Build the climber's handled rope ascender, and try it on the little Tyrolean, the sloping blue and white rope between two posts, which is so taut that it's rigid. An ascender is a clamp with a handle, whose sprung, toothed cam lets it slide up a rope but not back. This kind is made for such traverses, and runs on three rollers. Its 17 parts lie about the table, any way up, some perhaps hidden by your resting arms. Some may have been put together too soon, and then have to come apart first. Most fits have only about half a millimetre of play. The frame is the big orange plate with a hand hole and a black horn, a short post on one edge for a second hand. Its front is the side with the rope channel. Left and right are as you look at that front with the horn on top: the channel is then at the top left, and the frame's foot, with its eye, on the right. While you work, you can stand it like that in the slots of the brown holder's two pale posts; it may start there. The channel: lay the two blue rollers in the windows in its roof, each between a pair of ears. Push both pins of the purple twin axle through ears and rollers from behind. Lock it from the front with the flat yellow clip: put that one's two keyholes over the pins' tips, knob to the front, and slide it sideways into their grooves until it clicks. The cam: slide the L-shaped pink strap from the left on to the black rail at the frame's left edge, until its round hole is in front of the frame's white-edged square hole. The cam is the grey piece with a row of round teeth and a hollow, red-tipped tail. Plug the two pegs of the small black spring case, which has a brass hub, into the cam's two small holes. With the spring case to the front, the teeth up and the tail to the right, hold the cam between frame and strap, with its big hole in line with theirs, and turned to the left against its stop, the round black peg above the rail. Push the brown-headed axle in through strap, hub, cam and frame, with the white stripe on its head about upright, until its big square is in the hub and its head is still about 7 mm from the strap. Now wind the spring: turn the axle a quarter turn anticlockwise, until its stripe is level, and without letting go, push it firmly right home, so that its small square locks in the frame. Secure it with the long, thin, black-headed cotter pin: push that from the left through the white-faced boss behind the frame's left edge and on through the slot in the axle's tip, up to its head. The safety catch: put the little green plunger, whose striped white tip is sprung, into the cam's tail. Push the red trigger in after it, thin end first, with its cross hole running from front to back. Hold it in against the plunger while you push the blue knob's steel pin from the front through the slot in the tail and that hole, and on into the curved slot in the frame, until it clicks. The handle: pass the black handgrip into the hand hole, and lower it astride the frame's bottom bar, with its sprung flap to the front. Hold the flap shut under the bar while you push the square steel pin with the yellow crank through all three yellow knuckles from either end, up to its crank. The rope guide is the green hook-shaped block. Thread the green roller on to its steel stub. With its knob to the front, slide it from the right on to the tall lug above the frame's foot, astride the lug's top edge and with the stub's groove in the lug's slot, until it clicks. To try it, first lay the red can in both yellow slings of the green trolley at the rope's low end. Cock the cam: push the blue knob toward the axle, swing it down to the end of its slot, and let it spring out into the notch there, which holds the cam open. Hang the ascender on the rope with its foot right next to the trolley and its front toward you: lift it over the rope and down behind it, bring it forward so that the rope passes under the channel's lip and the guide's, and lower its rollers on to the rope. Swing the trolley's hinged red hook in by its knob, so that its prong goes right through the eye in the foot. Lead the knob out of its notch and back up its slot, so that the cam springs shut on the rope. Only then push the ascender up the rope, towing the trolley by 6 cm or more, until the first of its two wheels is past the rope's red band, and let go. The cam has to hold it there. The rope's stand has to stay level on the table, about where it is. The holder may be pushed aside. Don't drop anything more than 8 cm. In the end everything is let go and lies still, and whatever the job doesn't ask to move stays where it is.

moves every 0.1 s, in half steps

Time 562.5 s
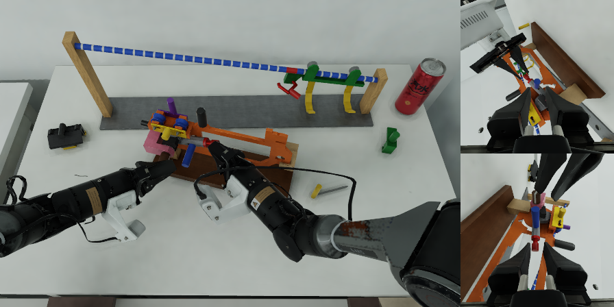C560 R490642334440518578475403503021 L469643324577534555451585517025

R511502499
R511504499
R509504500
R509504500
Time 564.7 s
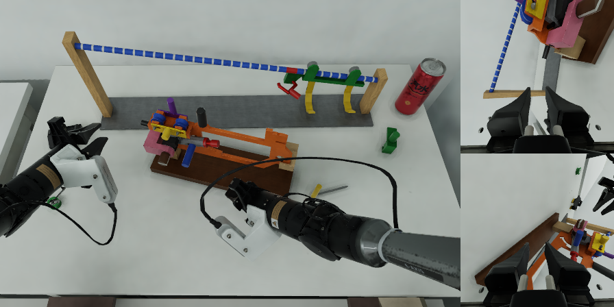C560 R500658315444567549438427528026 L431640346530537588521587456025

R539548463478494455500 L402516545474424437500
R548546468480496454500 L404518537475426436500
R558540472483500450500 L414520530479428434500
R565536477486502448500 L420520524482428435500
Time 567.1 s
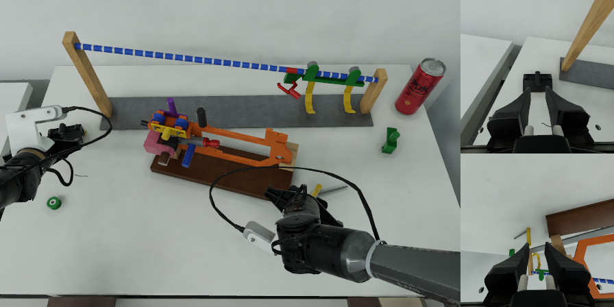C560 R533658316522577560413489547026 L399657352482562576597501523025

R548496504506508472500
R540492504504508478500
R532492501503508485500
R523492501503506489500
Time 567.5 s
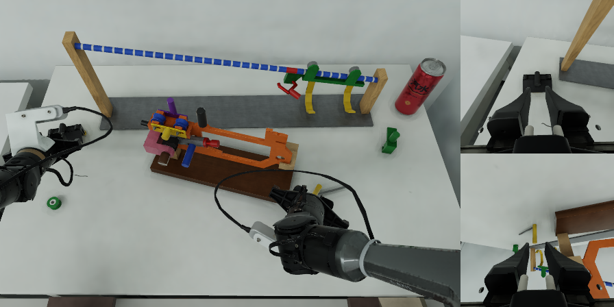C560 R537658316530574560413495549026 L399656352482562576598501522025

R513496500501504493500
R507498501
hold
hold
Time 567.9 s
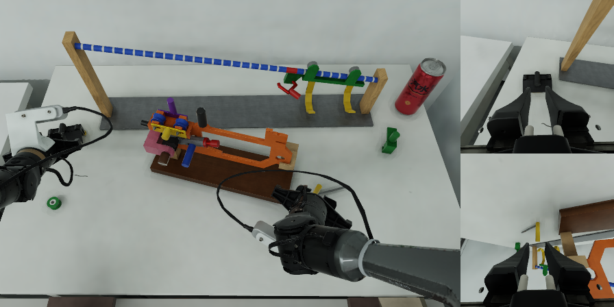C560 R539657316533573560413497550026 L399656352482562576598501522025

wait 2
R498514513500496504500 L496498518504500500500
R498528526499494507500 L494496535508500502500
R499526523499494507500 L494498532507500501500
R506526524500498504500 L494512528
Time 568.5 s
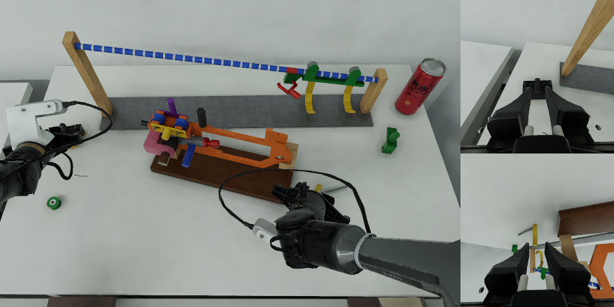C560 R539660319530573561412496548026 L398655356482559578598502521025

R514524522 L496524522
R514520518 L496522518499498498500
R513518516501502502500 L497522515
R511516512 L497520515
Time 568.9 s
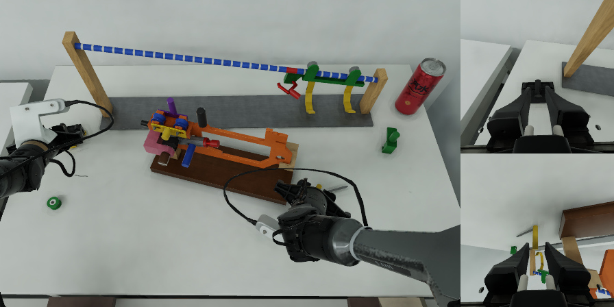C560 R541663322531573561412496548026 L397659359482560578598501522025

R510514511500502500500 L498518513499498498500
R509512509 L499516512
R508512507 L499514512499500498500
R506508506 L500510509
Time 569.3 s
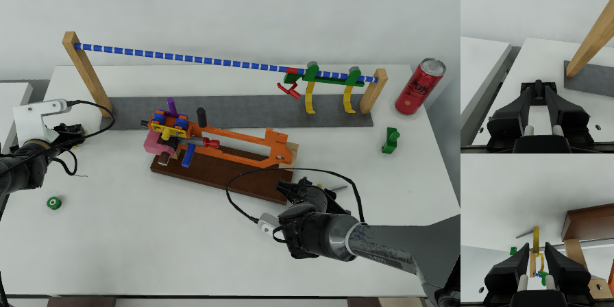C560 R542665323532573561412498548026 L397662361482561577597501522025

R507506505501504502500 L502508508
R509506504 L502508508
R508504502 L501512506
R505502502 L501512506500500500500
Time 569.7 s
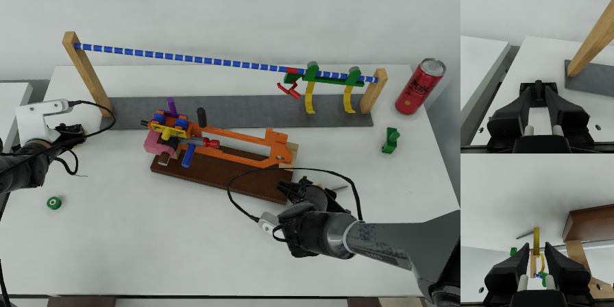C560 R542666324532572561413498549026 L397663361482562577598501522025

R504500500 L503506505
R504500500 L502502504
R504500500
hold
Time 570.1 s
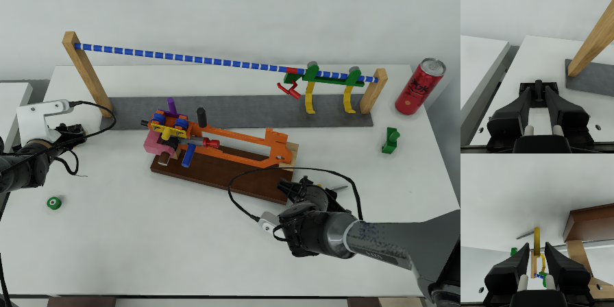C560 R543666324533573561413497550026 L397664362482562576598502522025

hold
hold
hold
hold
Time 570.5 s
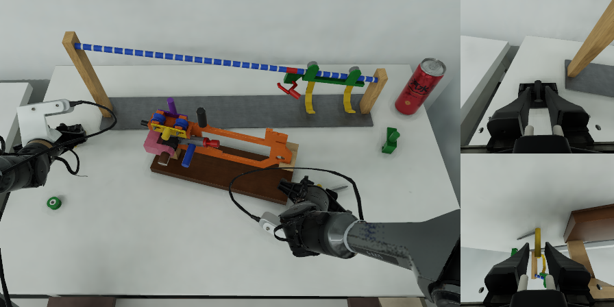C560 R543667324532573560413497550026 L397664362482561577598501522025

hold
hold
hold
R500500500500500500474 L500500500500500500480
R500500500500500500474 L500500500500500500480
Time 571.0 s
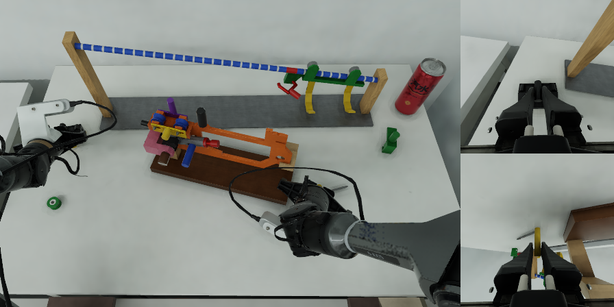C560 R543666324532573561413497550012 L397664362482561577598501522013

R500500500500500500488 L500500500500500500492
R500500500500500500491 L500500500500500500493
R500500500500500500491 L500500500500500500493
R500500500500500500491 L500500500500500500493
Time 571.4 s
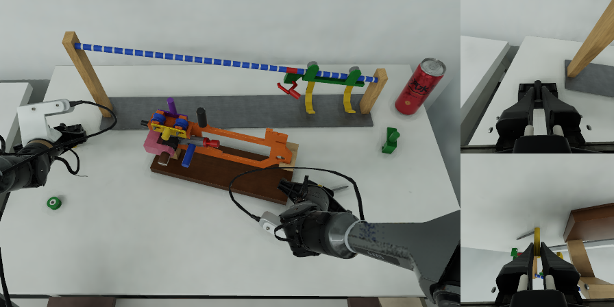C560 R543666324532573561413497550010 L397664362482561577598501522013

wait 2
R504482500501502497491 L498498492493498499490
R507466501501504497491 L495498487488498499490
R509468500500504496491 L497498486488498499490
R502468499499502498491 L497482490493498499490
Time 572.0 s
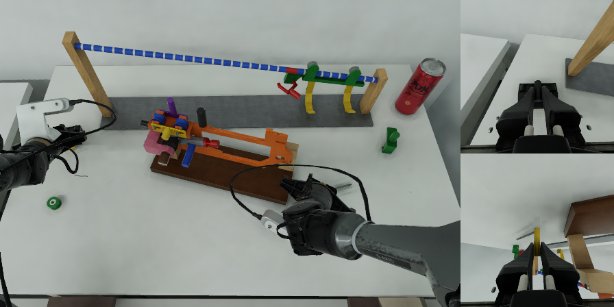C560 R544663324533572561414497550010 L397663361481564575597502523013

R494466501499498503491 L498464496498500501490
R492474502 L498460501
R495484503 L498460505505500502490
R495492503 L498466505507500501490
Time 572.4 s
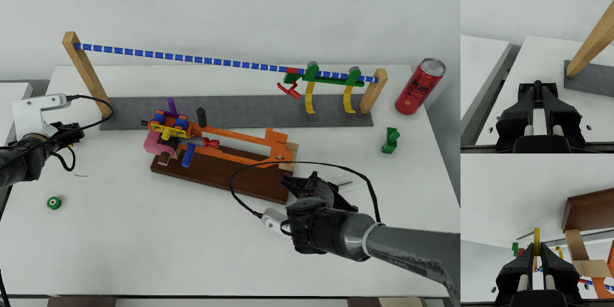C560 R543660323531573561413497549010 L397660361481565574597502523013

R497494504 L498468505507500501490
R496494505 L498468505506500499490
R496494505 L498470505
R496496502 L497476504
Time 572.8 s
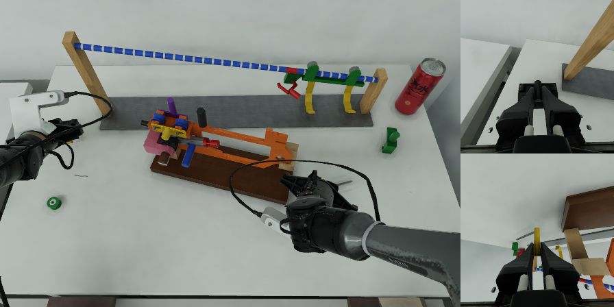C560 R543659324531573561413496549010 L397657361482563575597501522013

L496482502
L495484503
L495486503
L495486503
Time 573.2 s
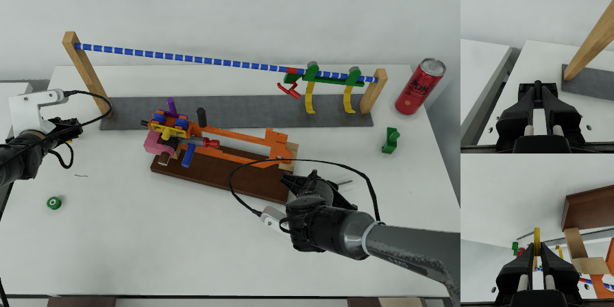C560 R543659324532573561413496550010 L397657362482563576597501522013

L496488500
L497492499
L498496501
hold
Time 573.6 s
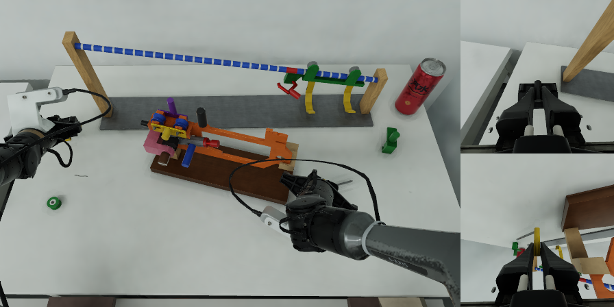C560 R543659324532573561413496550010 L397655362482562576597501522013

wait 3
R496470497504504495491
R494440497507508492491
R450424483503496510491 L505484497498500501490
R408422472497482529491 L511466494494498501490
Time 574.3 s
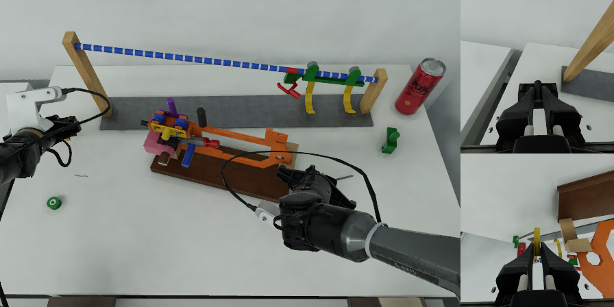C560 R539650323531572562414494550010 L397654362481563575597502523013

R391440452493482560491 L538426503505502497490
R392456442491488582491 L567396515520508494490
R407476443489506594491 L592388519531512490490
R416490452487516600491 L601390516535514488490
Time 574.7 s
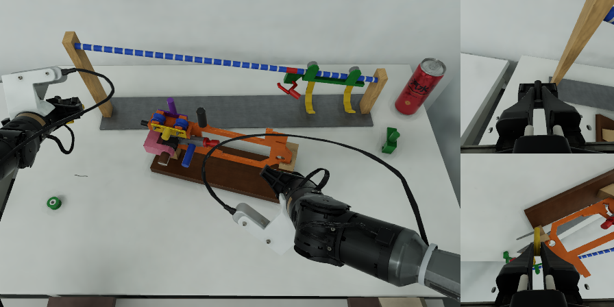C560 R525642314500581559422463550010 L406638363485555582598497520013

R426498458484526599491 L607398509534516487490
R429498465483530600491 L607398505535516486490
R430490471481534601491 L610396494536518483490
R432486475476536601491 L611392487538518482490
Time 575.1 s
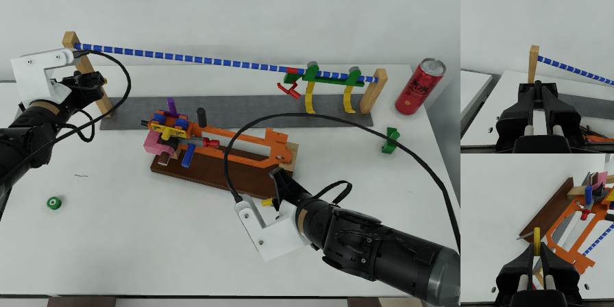C560 R519643308474579555457439567010 L424621364498540592598485509013

R432484479474536600491 L611390475539518479490
R434480483472538601491 L609386467538516478490
R438480490469540600491 L605388454538516473490
R442478497468542598491 L602390444539514470490
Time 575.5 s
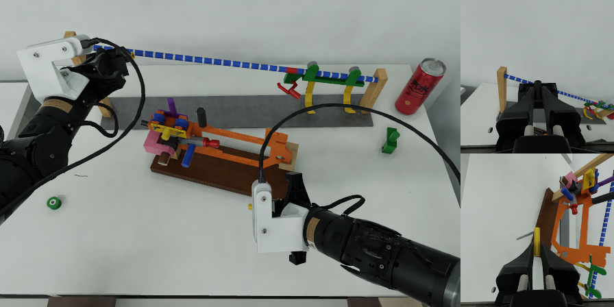C560 R514645305454572552501442582010 L442602358512520597595470494013

R448476505466544597491 L596404433533514469490
R455474510466548597491 L595420427527514470490
R465476519465552596491 L586454427516510475490
R473480526464554594491 L581482430509508482490
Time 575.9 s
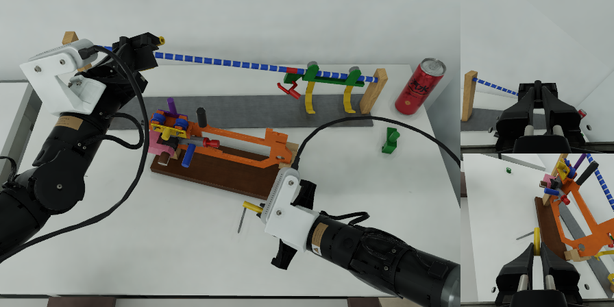C560 R511647304443563552543469585010 L459588345522501597586453481013

R485484535465556591491 L576528437494506494490
R495486541465558588491 L577560441485506506490
R506488546467562588491 L579592444477508521490
R515488551471564586491 L582610445475510534490
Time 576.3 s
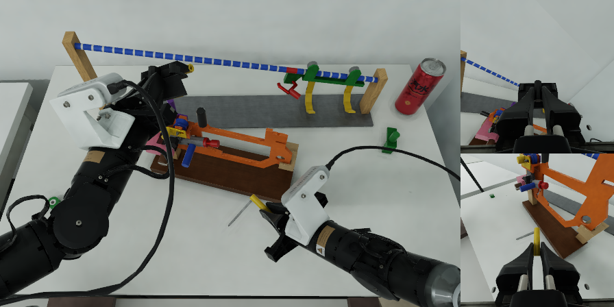C560 R514652307441557557573507568010 L469594334525507597584449482013

R531490554474568584491 L575620449478512543490
R543490556479570579491 L570624449479512550490
R555490557483572575491 L566626445479514554490
R564490557486572571491 L565626439479514559490
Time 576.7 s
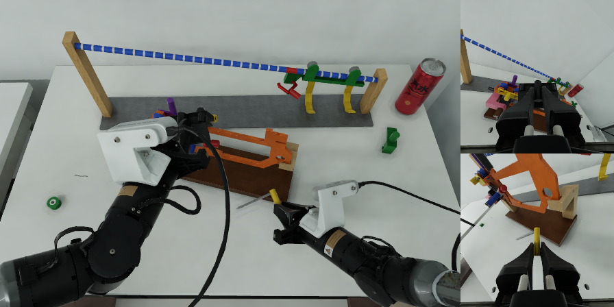C560 R522659311448553567585542532010 L478610325524525594592462487013

R567488555492570563491 L580636428479526563490
R570484551497566558491 L595642423478536566490
R566488549500562547491 L600630463484536556490
R565492547499560541491 L599614507491530548490
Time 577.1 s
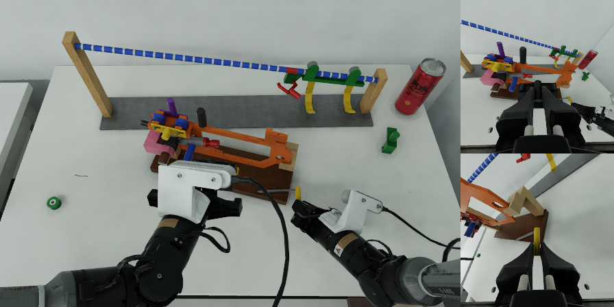C560 R532664314461554575579562497010 L489629317523544587597486481013

R541490551502548533491 L581592541497522533490
R519488558503540528491 L561578556500516525490
R500472556513526520491 L537564548501512520490
R492462554522518516491 L524554537502510517490
